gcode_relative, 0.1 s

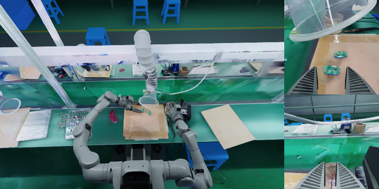R 574 -309 98, 89 3 -45, 1 -100 -5, 25. L 569 -35 48, 1 -78 -63, -100 -1 0, 68. Camera -109 -21 1270, 56 -2 -83, -4 -100 0

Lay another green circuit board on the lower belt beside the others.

T1 G91 G1 X0.0 Y0.0 Z0.0 A0.0 B0.0 C0.0 S26.0
T2 G91 G1 X-0.3 Y-5.4 Z-5.1 A0.0 B0.0 C0.0 S69.6
